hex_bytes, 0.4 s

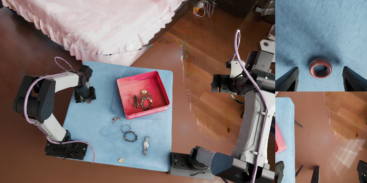R 371 597 342, 7 88 47, 99 -1 -13, 90. L -261 888 404, 1 100 0, 97 -1 23, 55. Camera 908, 2 89 46, 100 -2 0

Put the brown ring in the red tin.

800800800800800800000802800807800800800628
